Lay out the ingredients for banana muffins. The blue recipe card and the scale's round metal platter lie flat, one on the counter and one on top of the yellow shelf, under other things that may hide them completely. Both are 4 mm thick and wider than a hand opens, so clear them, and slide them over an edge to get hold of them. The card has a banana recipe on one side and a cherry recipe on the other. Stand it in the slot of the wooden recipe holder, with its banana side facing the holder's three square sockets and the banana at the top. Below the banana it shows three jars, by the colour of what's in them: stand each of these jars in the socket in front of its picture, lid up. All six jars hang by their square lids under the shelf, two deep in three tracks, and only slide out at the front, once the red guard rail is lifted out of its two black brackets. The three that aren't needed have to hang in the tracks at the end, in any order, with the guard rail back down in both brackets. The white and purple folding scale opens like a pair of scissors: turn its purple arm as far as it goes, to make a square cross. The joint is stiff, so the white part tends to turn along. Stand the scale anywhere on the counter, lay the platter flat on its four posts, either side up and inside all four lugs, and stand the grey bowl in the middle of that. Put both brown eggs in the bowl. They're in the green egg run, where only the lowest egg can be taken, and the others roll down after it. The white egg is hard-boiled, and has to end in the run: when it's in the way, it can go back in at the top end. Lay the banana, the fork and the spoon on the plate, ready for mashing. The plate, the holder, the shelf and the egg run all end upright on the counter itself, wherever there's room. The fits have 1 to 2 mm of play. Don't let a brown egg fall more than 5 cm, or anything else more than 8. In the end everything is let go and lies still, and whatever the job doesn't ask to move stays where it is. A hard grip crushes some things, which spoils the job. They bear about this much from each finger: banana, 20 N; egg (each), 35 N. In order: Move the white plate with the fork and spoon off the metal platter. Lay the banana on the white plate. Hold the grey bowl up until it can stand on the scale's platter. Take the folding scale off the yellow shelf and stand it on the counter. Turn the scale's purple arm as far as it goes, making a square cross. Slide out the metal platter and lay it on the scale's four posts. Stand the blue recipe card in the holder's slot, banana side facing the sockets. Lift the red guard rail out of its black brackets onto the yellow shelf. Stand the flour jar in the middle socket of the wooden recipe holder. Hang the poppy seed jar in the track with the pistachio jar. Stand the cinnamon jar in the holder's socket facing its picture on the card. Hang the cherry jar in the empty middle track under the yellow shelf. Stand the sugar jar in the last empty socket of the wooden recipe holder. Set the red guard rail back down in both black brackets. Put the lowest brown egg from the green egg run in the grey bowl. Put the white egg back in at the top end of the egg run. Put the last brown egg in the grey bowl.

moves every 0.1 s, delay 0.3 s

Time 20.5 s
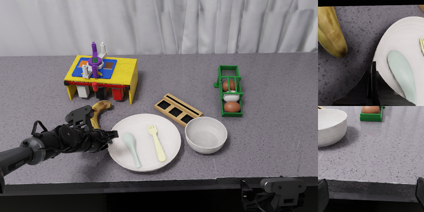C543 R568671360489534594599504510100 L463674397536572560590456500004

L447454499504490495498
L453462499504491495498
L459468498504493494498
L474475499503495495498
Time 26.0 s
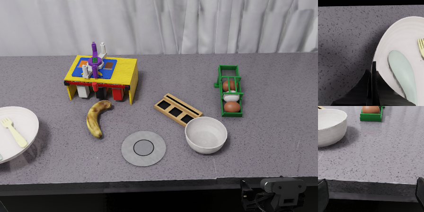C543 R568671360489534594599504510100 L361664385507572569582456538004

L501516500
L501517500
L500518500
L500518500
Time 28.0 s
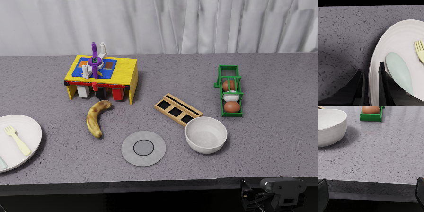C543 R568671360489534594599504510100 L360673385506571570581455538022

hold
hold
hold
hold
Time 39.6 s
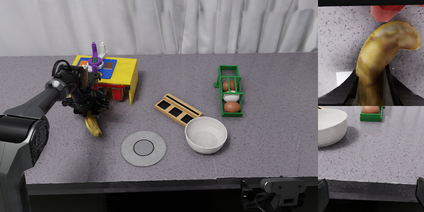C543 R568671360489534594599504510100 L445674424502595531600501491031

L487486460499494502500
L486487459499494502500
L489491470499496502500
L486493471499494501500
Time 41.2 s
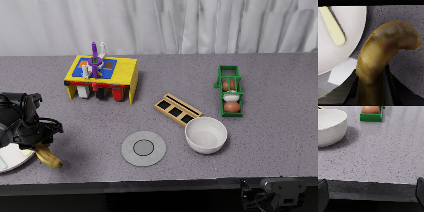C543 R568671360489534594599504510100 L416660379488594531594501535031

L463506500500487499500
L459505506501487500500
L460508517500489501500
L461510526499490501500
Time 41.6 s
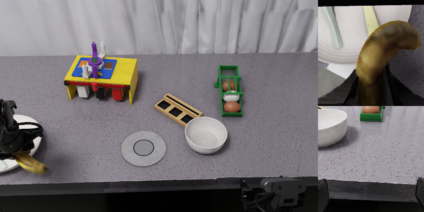C543 R568671360489534594599504510100 L405660374484594530586499551031

L462511531498492502500
L466511534498493501500
L472510533499494501500
L478509530499495500500
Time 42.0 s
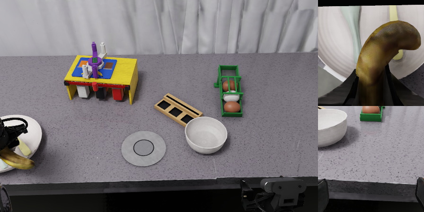C543 R568671360489534594599504510100 L395662378480594528580499559031

L482507525499496500500
L485506520499496501500
L486505517500497501500
L488504515
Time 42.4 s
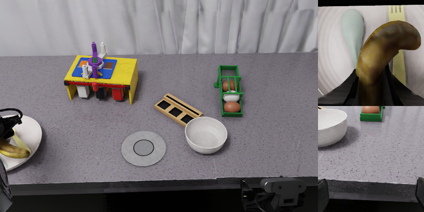C543 R568671360489534594599504510100 L387665388479595525577499564031

L490503514500498501500
L490502512
L490502512
L491502511500498501500
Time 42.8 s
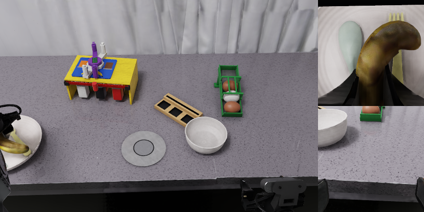C543 R568671360489534594599504510100 L385666391479595524575500566031

L491502510
L493501507
L494500505
L494500504
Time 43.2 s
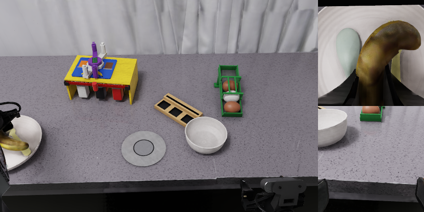C543 R568671360489534594599504510100 L383667394479595524574499567031

L494500504
L494500504
L495499503
L497499502
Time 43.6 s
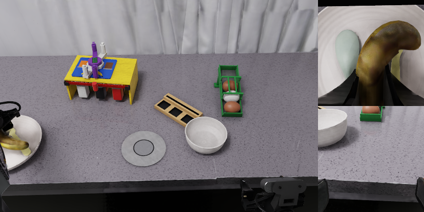C543 R568671360489534594599504510100 L383667395479595524574499567031

hold
hold
hold
hold
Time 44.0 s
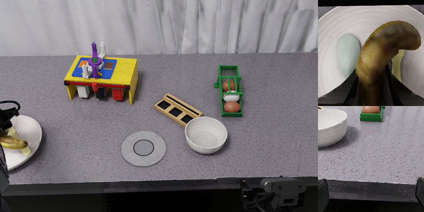C543 R568671360489534594599504510100 L382667395478595524574500568031

L501503500
L501506501
L502509501
L503512500
L504513499
L505513499
L505513499
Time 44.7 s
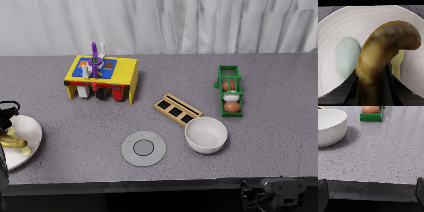C543 R568671360489534594599504510100 L381668396477594525573500568031

L506511499
L506512499
L506512499
L506513499
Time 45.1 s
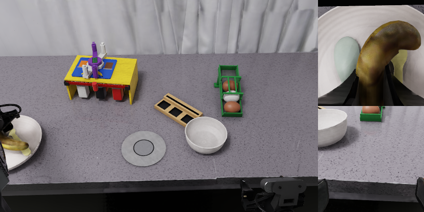C543 R568671360489534594599504510100 L381671396477594525573500569031

L505513499
L505513499
L505513499
L505511499
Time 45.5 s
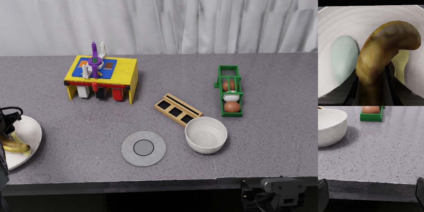C543 R568671360489534594599504510100 L381674397477594525573500569031

L506510498498501498514
L506510497497501498513
L506509496497501498507
L506507496498501498500
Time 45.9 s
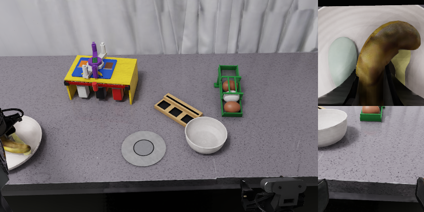C543 R568671360489534594599504510100 L381675397476594526573500569034

L506507497498501499500
L506506497
L504504498
L502502499
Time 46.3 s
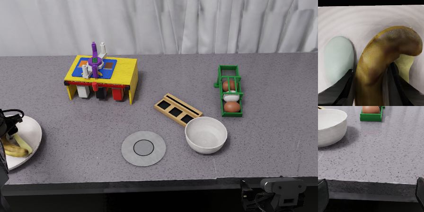C543 R568671360489534594599504510100 L381676397477594525573500569043

hold
hold
hold
R499485504498500500500 L502484498
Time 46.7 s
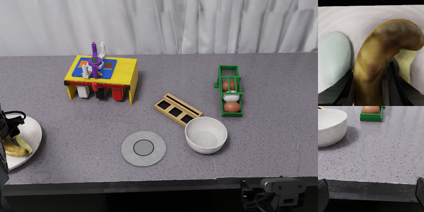C543 R568671360489534594599504510100 L382677396478595524573500568043

R498469509496500500500 L503469497
R497449520495500500500 L513454503501504501500
R496435529496500499500 L521444509502508504500
R493445535493499500500 L525456515504509505500
R491458537490498500500 L524470516504509505500
R492474530490498500500 L515483513504507504500
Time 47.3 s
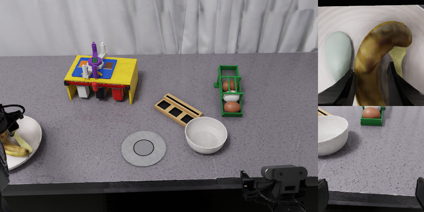C543 R567659365489540591599504510100 L386667398478594525575500566043

R490488524487498501500 L515484516504507505500
R487497520483498502500 L517482520506508506500
R486501518482499503500 L524479526508509507500
R489502515484500502500 L527479528509510506500
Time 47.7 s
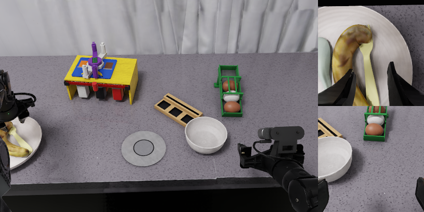C543 R565650376488550586599506510100 L393661403477593530581501558043

R491502514486500502500 L529479529509510506500
R494500509490500501500 L521483523507508505500
R492500510490500501500 L521483524507507505495
R490502512488500501500 L523481526508508505495
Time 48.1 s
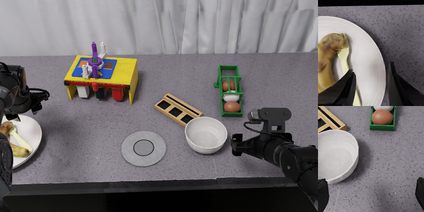C543 R561653381486566573599511510100 L403656410477589539588502548043

R489503514487501501500 L528479530510509505494
R493501510490501501500 L521481525509507504500
R493501510489501501500 L521480525509506503495
R491502512488501500500 L524478526510507503500
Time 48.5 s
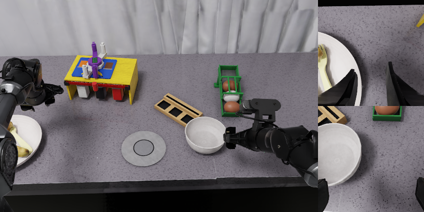C543 R557656386485576563599513508100 L413654417477586545592503540037

R489504514486501500500 L529475529511508504500
R491502509489501501500 L522478524510506504500
R493501507491501500500 L523478524510506503500
R493500507492501500500 L525478526510506502500
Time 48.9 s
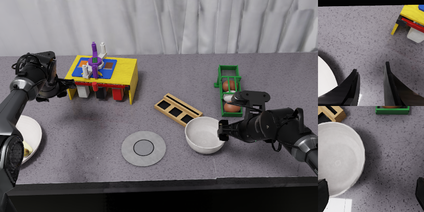C543 R554659392485584552599514504100 L422651424480583552595502532033

R493501508491502500500 L531475529511507502500
R495498503494501500500 L522477522510505502500
R498494498496501500500 L521477522510504502495
R500491494 L520477522511504501495
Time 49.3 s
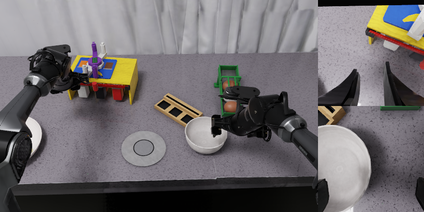C543 R552662396486588545599515502100 L430649430482580557596502527033

R501489493 L522476523511504501495
R501489492 L520476520511504501500
R502489492 L514477516510503501500
R501490493 L510477514509502501500
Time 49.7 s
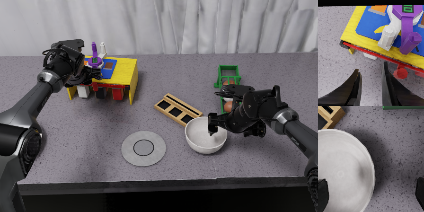C543 R551664398487590541599515500100 L439647437485577563598501522028

R501491496 L508478513508502501500
R501494498 L507478512508502501500
R501497499 L506478510508502501500
L505478509508501501500
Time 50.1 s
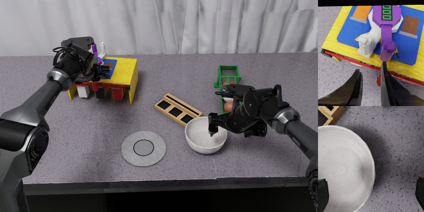C543 R551663396487591540599515500100 L444647440487575565598501519026

L505477509508501500500
L505477509508501500500
L502477508508501501500
L500477506507501501500
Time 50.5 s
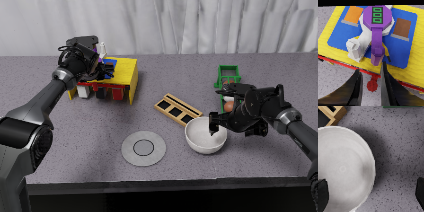C543 R551661396486590541599515500100 L447647442487574566598501518026

L498476505507501501500
L498476505507501501500
L497477504507501501500
L497478504507501501500
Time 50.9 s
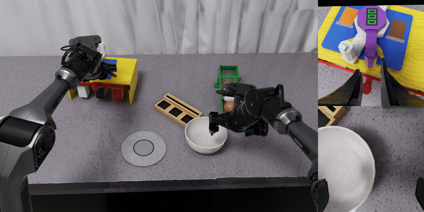C543 R551661396487590541599515500100 L449647443488574566598500518026

L497480503506501501500
L498483502505501500500
L498488501503500500500
L498494501
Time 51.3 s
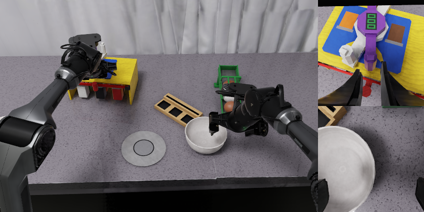C543 R551661396487590541599515500100 L449645444488572568598500517026

L498499500
hold
hold
hold
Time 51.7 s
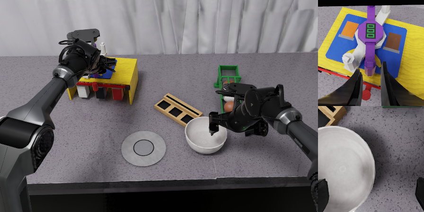C543 R551661396487590541599515500100 L449641445488569571599499517026

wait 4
R501502502500500500482
R501504503500500500482
R501506504500500500472
R500508505501500500481
R500509505500500500472
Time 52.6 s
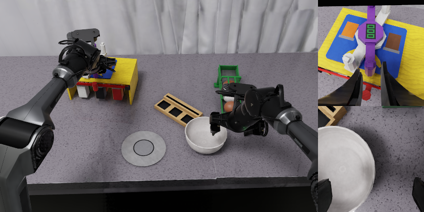C543 R551661396487590541599515500088 L448641445488569571599499517026

R500511505500500500481
R500512506499500500472
R501512506499500500481
R500514507499500500487
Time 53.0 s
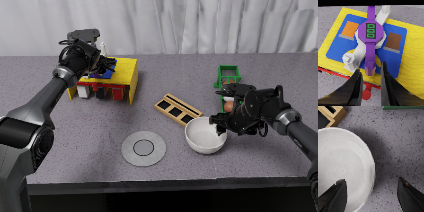C543 R551662397486590542599515500053 L448641445488569571599500517026

R499515507
R499516508
R498515507
R498513506
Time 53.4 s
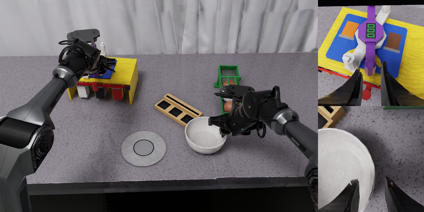C543 R551665398487590542599514501027 L448641445488570571599500517026

R498512505
R498512505
R498511505
R499509503
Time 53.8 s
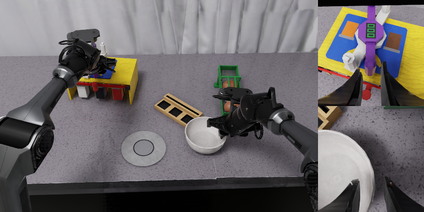C543 R550669400487590541599514501027 L448641445488570571599500517026

R499506502
R499505501500500501473
R499504501500499501473
R499504501500500501487
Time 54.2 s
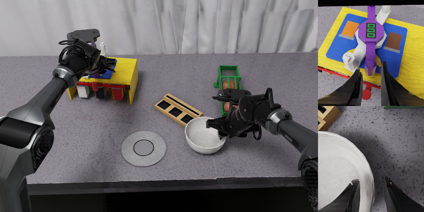C543 R550670401487590541599514500027 L448642445488570571599500517026

R499504500499500501492
R500504500499501500492
R501503500499500500492
R501503499
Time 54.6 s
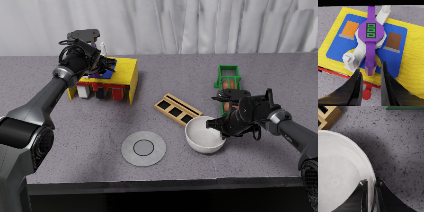C543 R550670401486590542599514502009 L448642445488570571599500517026

R501503499
R501503499
R501503499
R501502499
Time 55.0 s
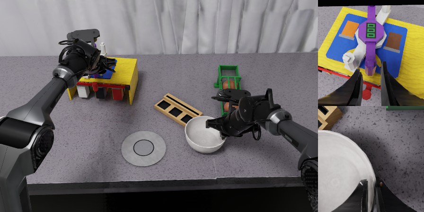C543 R550670401486590542599515501009 L448642445488570571599500517026

R501502499
R500502499
R500502499
R500502499
R500502499 L499504504
R500502499 L497507507
R500502499 L497510509500499501500
R500502499 L498512511
R500502499 L499512512
R500502499 L500510512
L500507512
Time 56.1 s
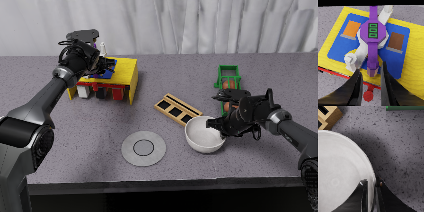C543 R550670401486589542599515501009 L447644445487570570598501517026

L500505512
R500502499 L500502510
R500502499 L500501510
R500502499 L500501511
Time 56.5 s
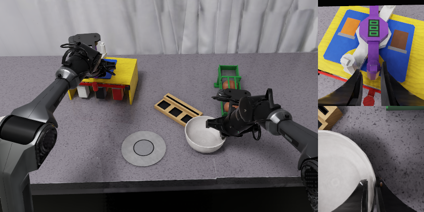C543 R550670401486589542599515501009 L447647447486571569598502517026

R500502499 L500502512
R500502499 L500503512
L501501509
R500502499 L501499507
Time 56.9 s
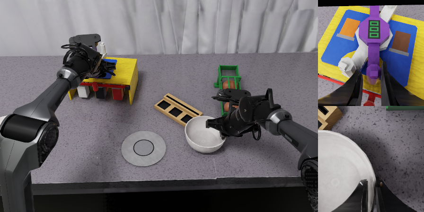C543 R550670401486589542599515501009 L447649449486571569598502518026

R500502499 L501497505502501499474
L501496505502501499474
R500502499 L501496505502501499485
R500502499 L501496505502500499485
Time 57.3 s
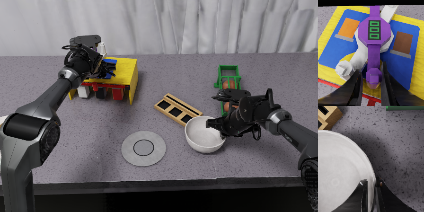C543 R550670401486589542599515501009 L446650450486571569598502518016

R500502499 L501496504502500499485
R500502499 L502497503
R500502499 L502497502
R500502499 L502497502
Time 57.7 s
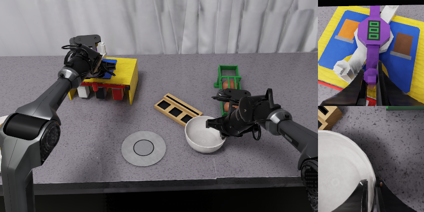C543 R550670401486589542599515501009 L446650451486571569598502518016

L501497501
R500502499 L501497500
R500502499 L501497500
R500502499 L501498500
